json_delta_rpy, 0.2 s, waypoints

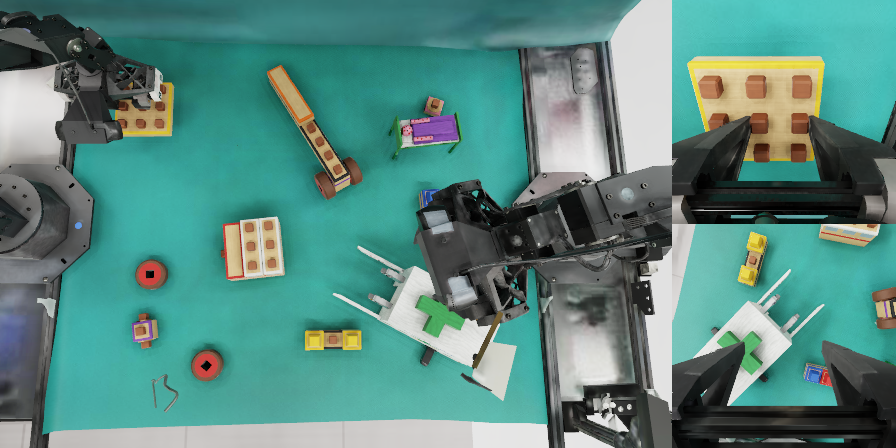R -96 -158 277, -13 41 -90, 95 30 0, 65. L 204 307 69, 2 -2 -100, -2 100 -2, 45. Camera -145 -12 826, 18 -5 -98, 0 -100 5

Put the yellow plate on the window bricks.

{"right": {"rotation": {"roll": 0.1, "pitch": 0.0, "yaw": 0.1}, "grip": 1.00}, "left": {"position": {"x": -37.2, "y": -6.6, "z": 14.7}, "rotation": {"roll": -1.4, "pitch": -1.3, "yaw": 0.0}, "grip": 0.00}}
